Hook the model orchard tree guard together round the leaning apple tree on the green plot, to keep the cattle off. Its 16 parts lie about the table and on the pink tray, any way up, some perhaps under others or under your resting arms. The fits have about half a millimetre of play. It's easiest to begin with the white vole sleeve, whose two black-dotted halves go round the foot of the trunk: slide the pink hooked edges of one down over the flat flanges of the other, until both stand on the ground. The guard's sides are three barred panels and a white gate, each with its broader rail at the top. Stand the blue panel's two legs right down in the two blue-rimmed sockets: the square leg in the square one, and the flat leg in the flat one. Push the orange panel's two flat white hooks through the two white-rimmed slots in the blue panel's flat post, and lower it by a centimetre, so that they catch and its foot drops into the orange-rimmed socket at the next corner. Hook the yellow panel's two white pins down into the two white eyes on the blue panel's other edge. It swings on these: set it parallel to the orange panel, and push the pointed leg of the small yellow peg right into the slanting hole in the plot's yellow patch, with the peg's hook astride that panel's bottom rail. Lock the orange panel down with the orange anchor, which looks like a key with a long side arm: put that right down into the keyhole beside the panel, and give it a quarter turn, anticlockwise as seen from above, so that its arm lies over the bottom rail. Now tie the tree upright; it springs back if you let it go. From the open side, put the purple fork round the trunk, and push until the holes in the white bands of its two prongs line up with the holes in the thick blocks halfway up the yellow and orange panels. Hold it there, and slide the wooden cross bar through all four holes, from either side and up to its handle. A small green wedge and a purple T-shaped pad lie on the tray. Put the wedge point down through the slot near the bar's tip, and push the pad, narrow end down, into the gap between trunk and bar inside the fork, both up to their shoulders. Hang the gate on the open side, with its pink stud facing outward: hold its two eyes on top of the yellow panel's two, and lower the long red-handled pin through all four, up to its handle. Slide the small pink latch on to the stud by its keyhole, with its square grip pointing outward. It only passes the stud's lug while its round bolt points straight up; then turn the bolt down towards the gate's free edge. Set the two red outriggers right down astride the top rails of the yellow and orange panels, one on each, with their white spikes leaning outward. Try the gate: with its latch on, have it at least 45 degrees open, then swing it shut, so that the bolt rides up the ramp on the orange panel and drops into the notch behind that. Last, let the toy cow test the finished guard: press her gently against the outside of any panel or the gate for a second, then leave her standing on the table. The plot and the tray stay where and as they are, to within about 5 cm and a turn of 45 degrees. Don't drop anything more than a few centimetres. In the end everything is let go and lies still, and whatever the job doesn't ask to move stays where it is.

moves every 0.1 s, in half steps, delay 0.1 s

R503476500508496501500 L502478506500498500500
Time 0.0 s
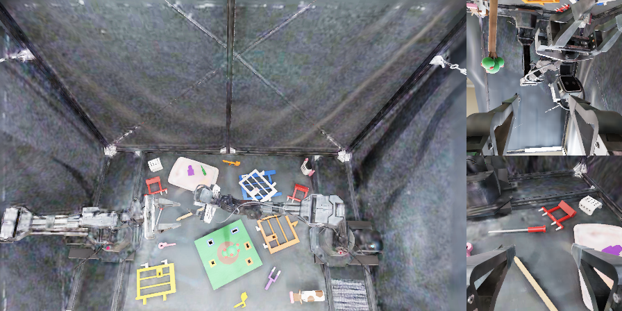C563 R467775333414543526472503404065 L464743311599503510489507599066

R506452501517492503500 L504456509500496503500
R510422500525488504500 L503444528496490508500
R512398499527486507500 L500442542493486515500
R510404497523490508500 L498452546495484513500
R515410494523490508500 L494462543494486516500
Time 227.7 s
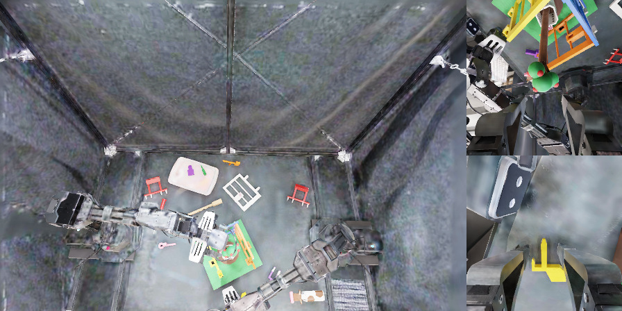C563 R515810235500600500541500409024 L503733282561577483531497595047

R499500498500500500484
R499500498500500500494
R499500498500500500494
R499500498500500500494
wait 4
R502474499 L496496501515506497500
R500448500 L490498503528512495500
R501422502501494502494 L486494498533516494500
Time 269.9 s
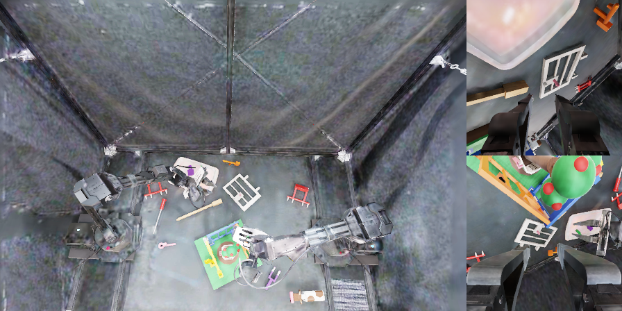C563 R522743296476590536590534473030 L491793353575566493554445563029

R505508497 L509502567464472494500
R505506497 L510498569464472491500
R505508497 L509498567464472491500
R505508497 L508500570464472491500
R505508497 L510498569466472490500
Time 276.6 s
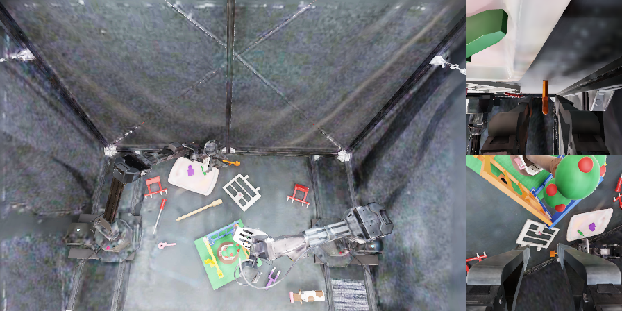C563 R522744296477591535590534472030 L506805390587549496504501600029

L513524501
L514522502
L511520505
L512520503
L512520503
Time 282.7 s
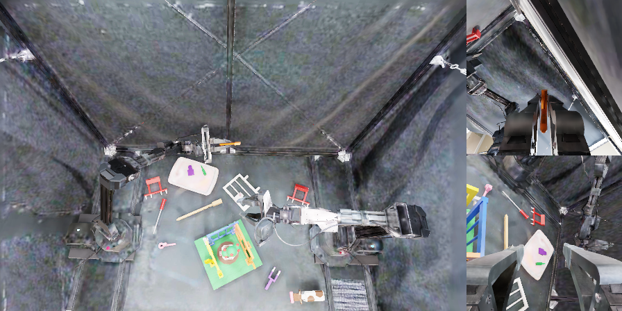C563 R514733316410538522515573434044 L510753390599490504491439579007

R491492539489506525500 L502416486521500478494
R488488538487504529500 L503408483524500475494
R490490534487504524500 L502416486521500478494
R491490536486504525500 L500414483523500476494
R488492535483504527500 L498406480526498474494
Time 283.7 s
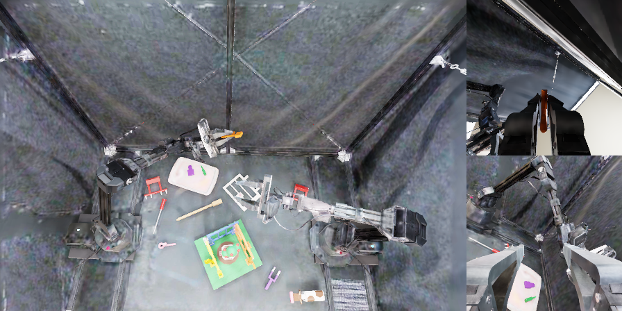C563 R511724329402501522483558421044 L511723385591458497466424555007

R493492535481500526500 L490410468525500473494
R494492533482502523500 L487418472520500476494
R497492537482502523500 L485416469519498474494
R496492540480502527500 L482410468522498472494
R498494538482502523500 L483418470520498476494
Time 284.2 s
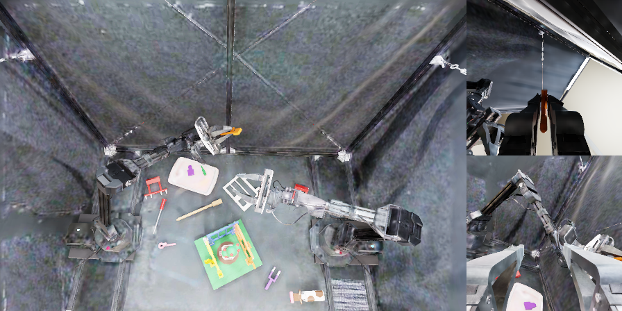C563 R511720333403486522474547416044 L510710380583445492454423544007

R500494544481502526500 L488446479511500485494
R501488549478502531500 L492468489504500492494
R505486558476504535500 L493478493
R505484563475504537500 L494480492
R508484566476504539500 L493480493
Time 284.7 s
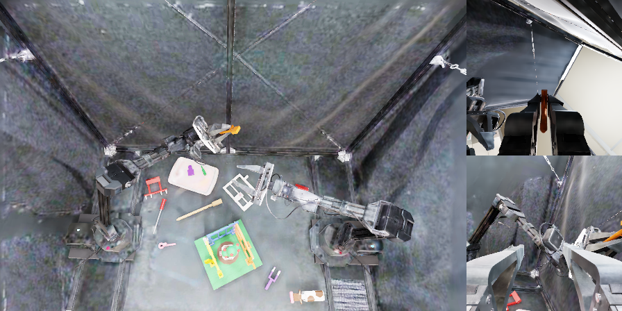C563 R511716341409468525465527410044 L509704378579440489448425540007

R512482568479504540500 L493480493
R517478572480506541500 L494482495
R521478574483508542500 L494482492
R523480577486508542500 L497488495
R524480574488508538500 L497490495
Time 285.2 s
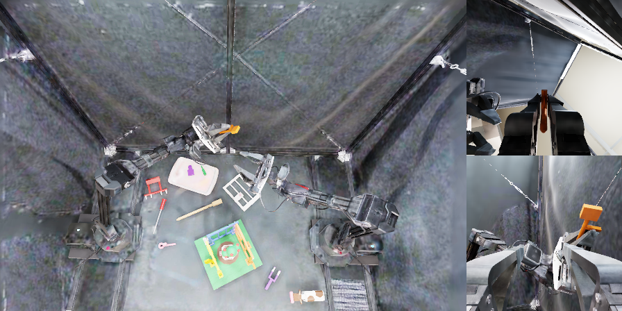C563 R514712353423446534459501409044 L508703378579439489448425540007

R520484559491508529500 L497490495
R508482546495506521500 L497490495
R499480540498504514500 L497490495
R498482538498504511500 L497490495
R499484533499504508500 L498494497
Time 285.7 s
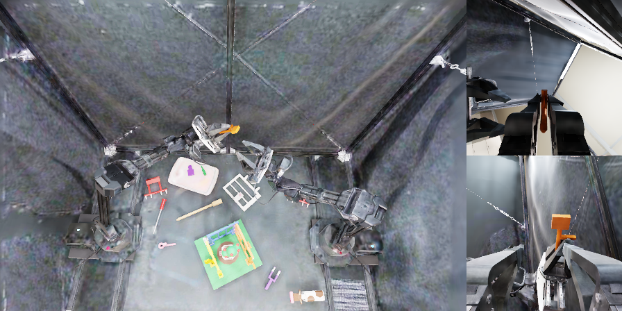C563 R516708362434435538458489410044 L508702377578439489447425540007

R499486530499504508500
R500486527497504507500
R499488526497504507500
R499490526497504507500
R499492526499504506500
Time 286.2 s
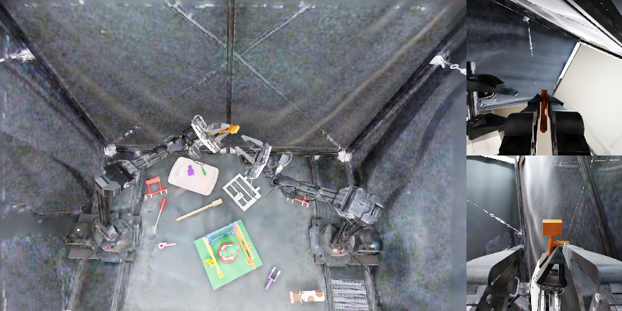C563 R515705366438433540458486410044 L508702377578439488447425539007

R500494520
R503498518
R503498515
R503500515
R503498515
R503500515
R503500515
R503500515
R505500514
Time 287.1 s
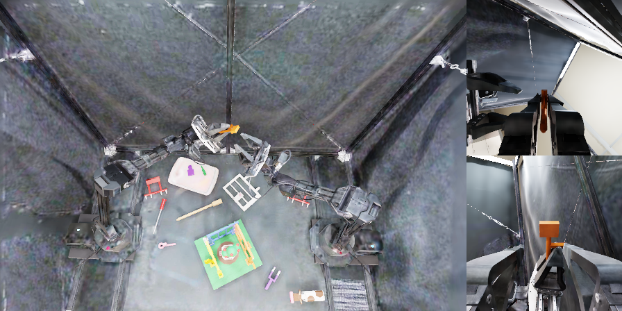C563 R514704367439432540457485411044 L508702377578439488447425539007

R503500510
R501498504
hold
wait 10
R498496504
R495492506
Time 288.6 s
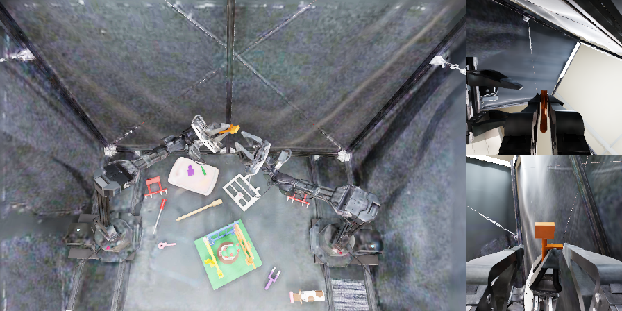C563 R515704369440431541456485411044 L508702377578439488447425539007

R495492506497498500500
R493490505
R495488506
R495486503
R492488503
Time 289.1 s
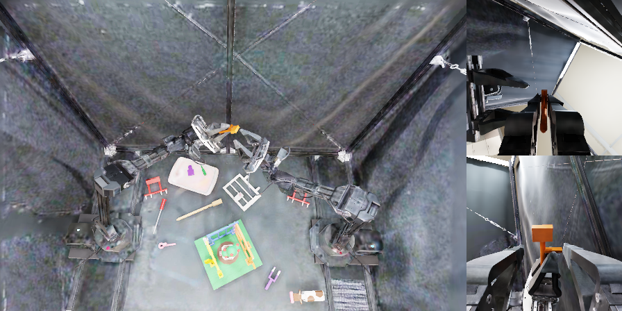C563 R514702370440432542457484411045 L508702377578439488447425539007

R492488506
R491492504
R491490504
R489490505
R491492504
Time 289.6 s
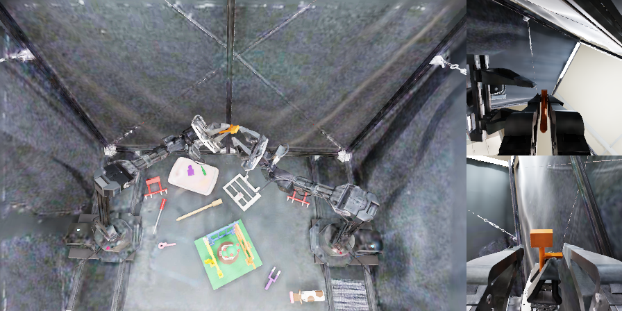C563 R512699372440432542457484411045 L508702377578439488447425539007

R491490504
R491490504
R492490503
R494492502
R494492502
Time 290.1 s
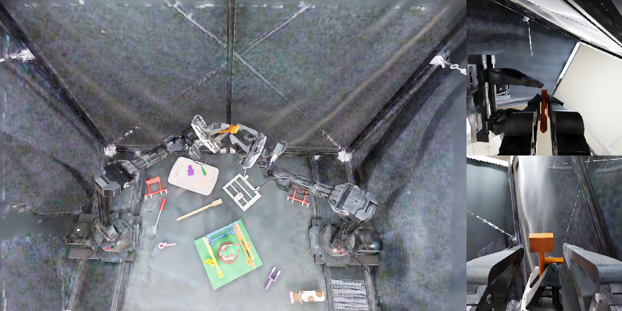C563 R510698373440432542457484411045 L508702377578439488447425539007

R494494502
R497498500
hold
hold
hold
R499498498500500500460
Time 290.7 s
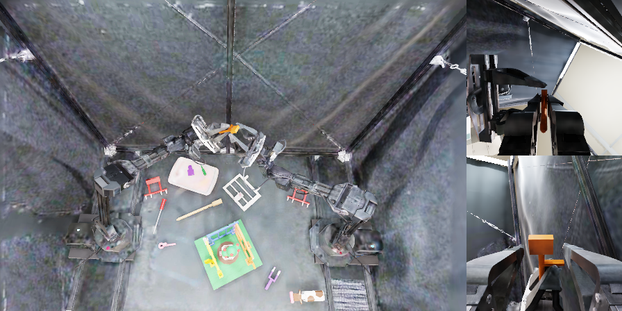C563 R510697373440432542457484411045 L508702377578439488447425539007

R499498498500500500460
R499498498500500500470
R501500502500500500473
R501500502500500500473
R501500502500500500473
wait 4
L502498499502500499531
L502500499500500500531
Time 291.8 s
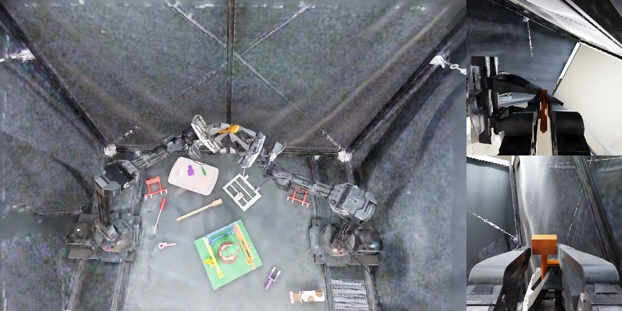C563 R509697373439432541458484411028 L508702377578439488447425539015

L501500502500500500522
L501500504
hold
L500500503
L499500506
L486510505
L477518509
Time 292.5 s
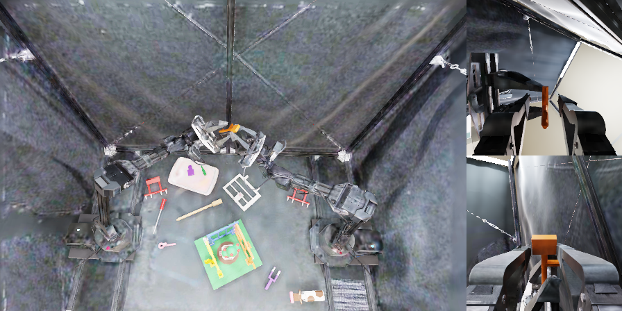C563 R510697373440432541457484411028 L508702376578438487447425540037

L471524511
L476516515
L476514515
L478512514
L481514511
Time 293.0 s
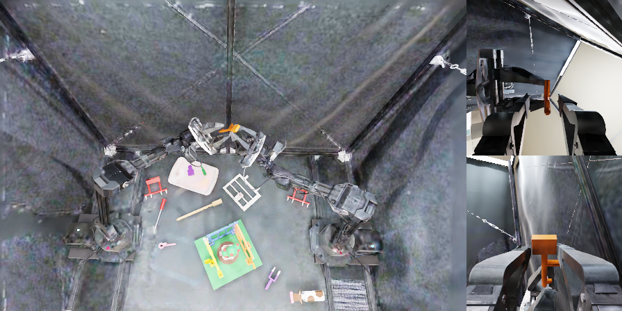C563 R510697373440432541457484411028 L504705376578438487447425541037

L480514514
L479512512
L479514512
L482510513
L488508511
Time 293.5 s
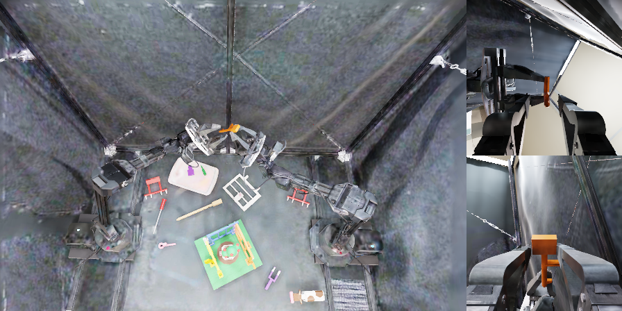C563 R510697373440432541457484411028 L501707377577438487447425541037

L491506511
L491506511
L492504513
L494504512
L494504512
L494504512
L494504512
L496504508
L496502505
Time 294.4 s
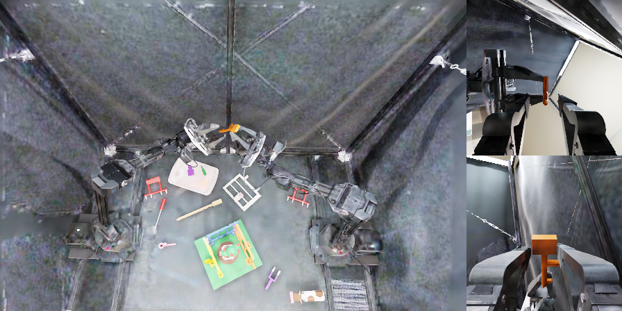C563 R510697373440432541457484411028 L500708378578438488447425540037

hold
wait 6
R509500474503492498490 L487500502498498501500
R516498450508482494490 L470500507
R522504428510474490490 L475490510492492506500
R527512421511474487490 L488482511485488510500
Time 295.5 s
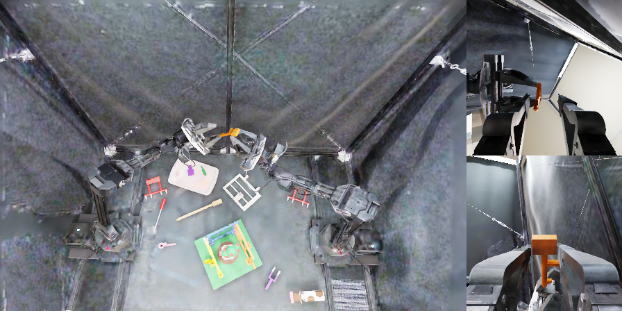C563 R510697366434433533466488407028 L496708379579439491447425539037

R526518430508476487490 L500480507483488510500
R523532437507478485490 L505484504481490508500
R521544436506478481490 L508488501480490510500
R519550440506480481490 L512490499478492511500
R516558444505482479490 L510492497480492510500
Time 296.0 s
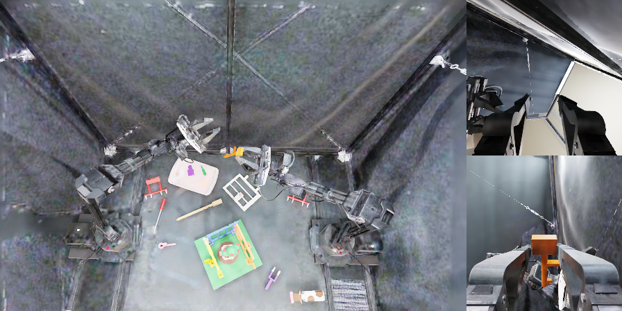C563 R514704350422440515483497402028 L495703382584446508448426543037

R517566448504482478490 L509496499479492508500
R514572451501482477490 L508498497479492508500
R513552466501488484490 L508500497485496506500
R511556470500490483490 L508504494483496507500
R513566466499490481490 L507506495480494507500
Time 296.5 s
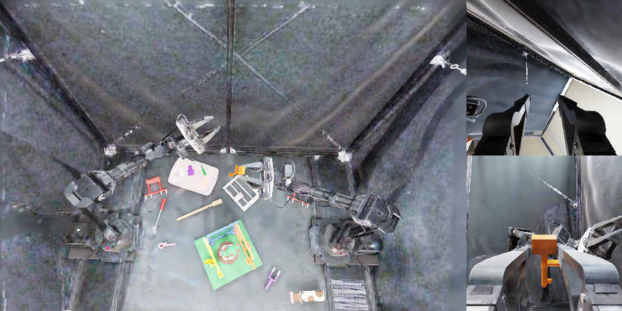C563 R515715340413450504494502400028 L495702383585452520449428547037

R513576463499488478490 L505506494479494508500
R511558475498492484490 L507506493485498506500
R514560475497492482490 L510506493490500503500
R516568471499492481490 L509506496
R516578467499490478490 L511510495
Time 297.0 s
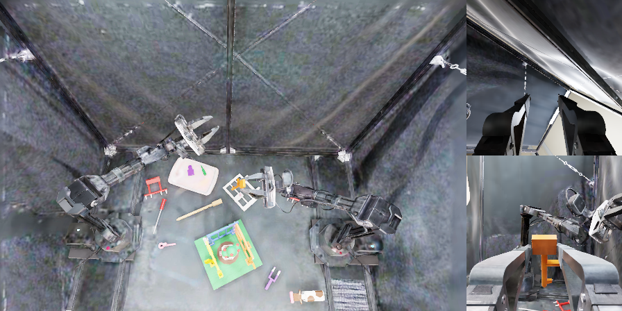C563 R517727332407462496503503400028 L495701383586457529449431551037

R513560476498494484490 L510506493
R514562475497492482490 L510508493
R517572468498490480490 L511508492
R519582462498488477490 L511508492
R516564474497492482490 L511506492
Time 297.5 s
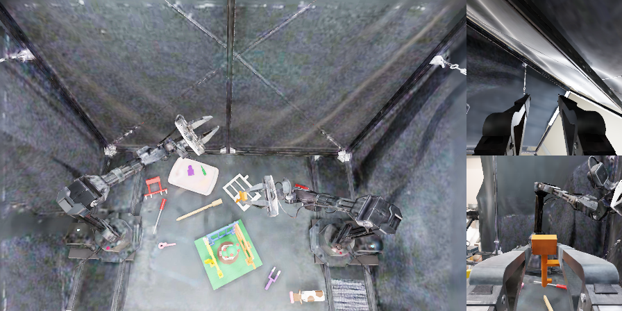C563 R520741324404476487512504401028 L495702383586457529449431551037

R516564471499492481490 L510506493
R520572463498490480490 L510506493
R523580454498486477490 L511508495
R518562467497490482490 L511508495
R516560461499488481490 L509508496
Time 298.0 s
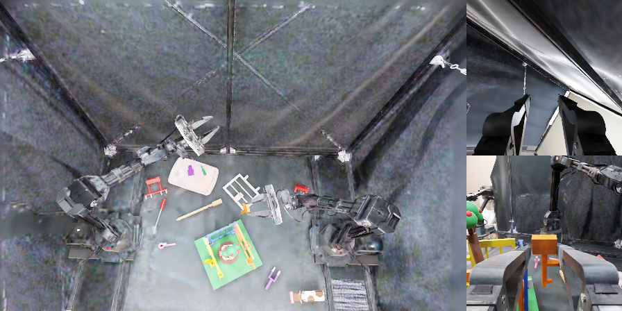C563 R523753316403488479521503402028 L495701383586457529449431551037

R517566451499484478490 L509508496
R519574440500480476490 L509508496
R515576435501478477490 L508506497
R511574433500478480490 L506506498
R509570434500480483490 L506506498
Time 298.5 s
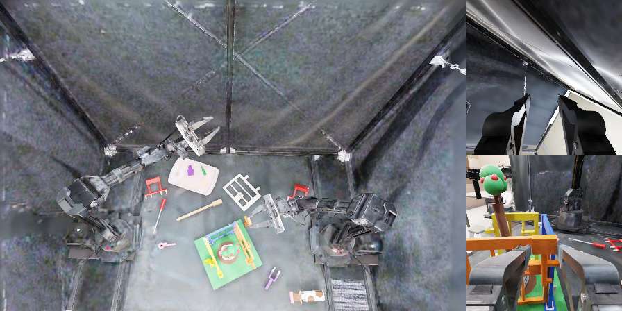C563 R525764306406501467533502406028 L495701382586457528449431552037

R508552450498486487490 L506506501
R510548459497492490490 L504506502
R509546464499496491490 L504506502
R510544466498498494490 L504504502
R509538471497498495490 L504504502
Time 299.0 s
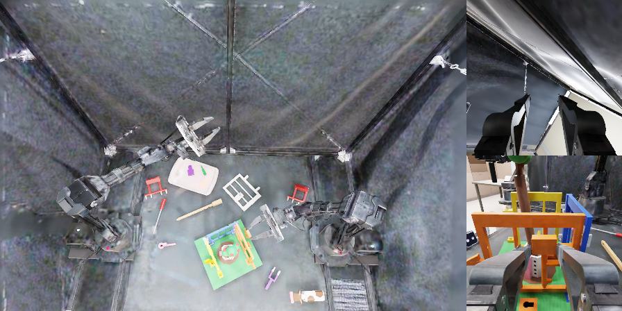C563 R525774297409507459541502409028 L495702382586458528449432553037

R509532479495500493490
R510526480495500493490
R510526480497500495490
R510526480497498495490
R510524483497498495490
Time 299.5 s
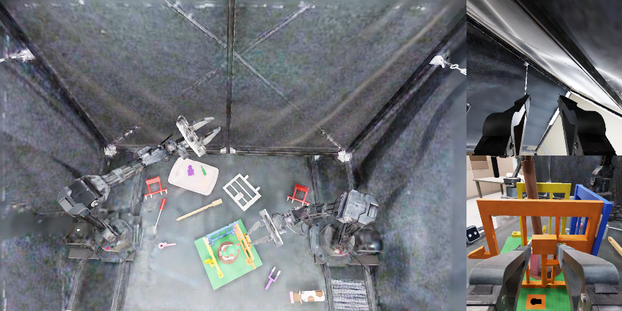C563 R525778293409508458542502409028 L496703382586458528450432553037

R510524483497500495490
R511518485497500495490
R511514487497500495490
R510512493
R511512495497500495490
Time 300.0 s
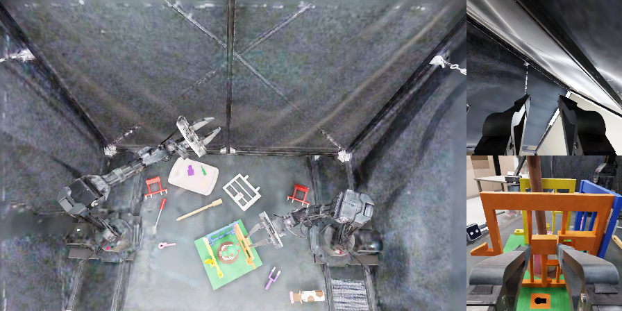C563 R525780292409508459542502409028 L496703382586458528450432553037

R513512493497500495490
R513512493497500495490
R511512495
R511512495
R511510495
R511510495
R511510495
R511510495
R511512495
R508508494
R505506497
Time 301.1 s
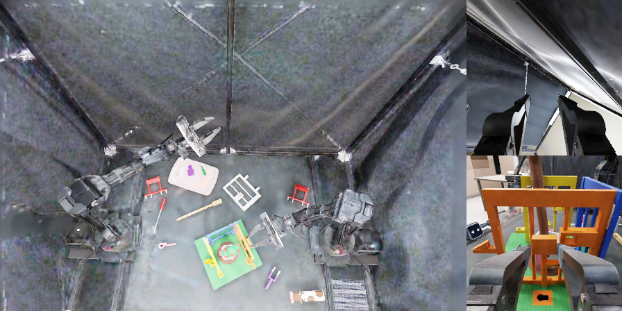C563 R526781291409509458542501409028 L496702382586458528449432553037

R505504497
R503504498
R503502498
R503502498
R503502498
R503502498
R503502498
R503502498
R503502498
R503502498
R503502498
R502508496
R504514495497498500490
R505514494
R504512495
R503516498
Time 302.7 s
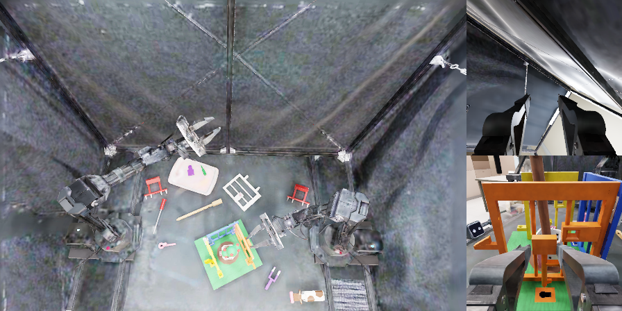C563 R526783291410509458542500409028 L496702382586458528449432553037

R503516498
R502512499
R502510499
R502508499
R502506499
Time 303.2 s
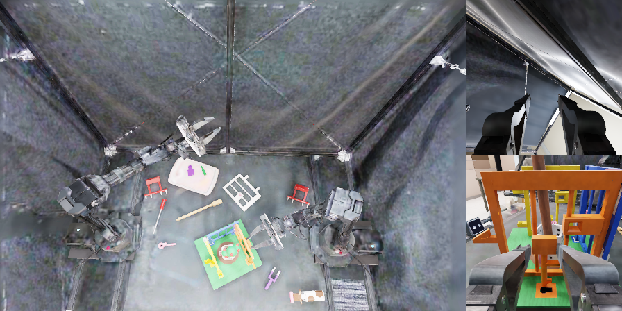C563 R526785291410509458542500409028 L496702382586458528449432553037

hold
R503502498
R503502498
R503502498
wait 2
R502504499
R502508499
R502510499
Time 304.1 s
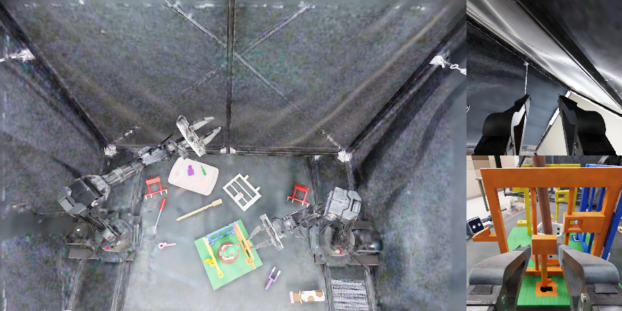C563 R526786291410509458543500409028 L496702382586458528449432553037

R502510499
R500512500
R500516500
R500512500
R500514500
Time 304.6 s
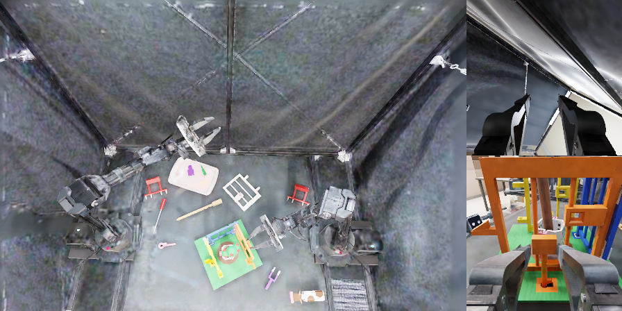C563 R527788291410508458542500409028 L496702382586458528449432553037

R500500500500500500490
R500500500
hold
hold
R499504498
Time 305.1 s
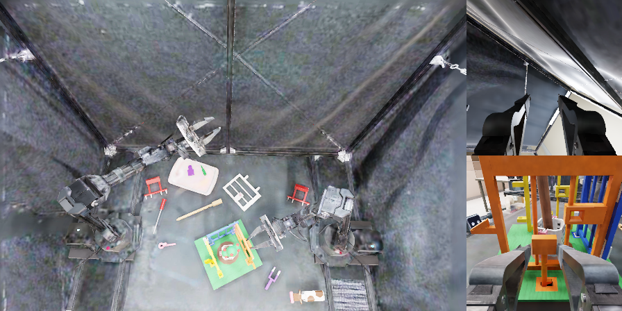C563 R527788291410508458542500409028 L496702382586458528449432553037

R499508498500498497490
R499514498
R499518498
R499514498
R500512500
R500512500
R500512500
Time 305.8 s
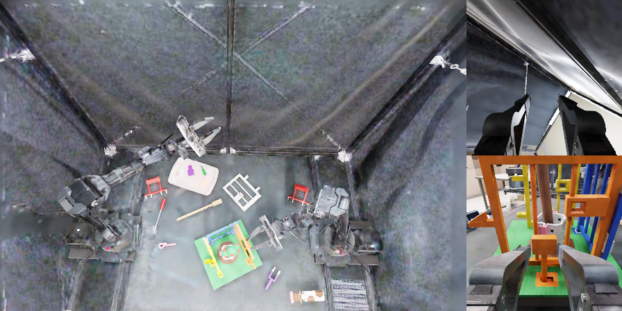C563 R527791291410509458543500410028 L496702382586458528449432553037

R500512500
R500512500
R500512500
R500508500
R499508498
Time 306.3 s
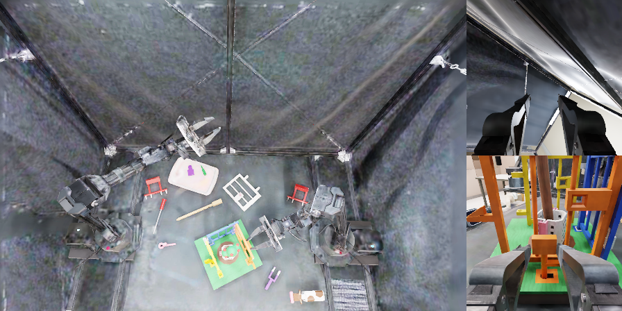C563 R527793291410508458542500409028 L496702382586458528449432553037

R500508500
R499508498
R499508498
R499508498
R499508498
R499506498
R499508498
R499508498
R499506498
R499506498
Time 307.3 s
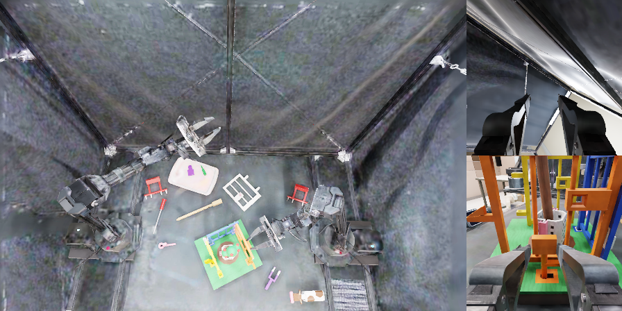C563 R527793291410508458542500409028 L496702382586458528449432553037

R499508498
R499508498
R499506498
R499506498
R499506498
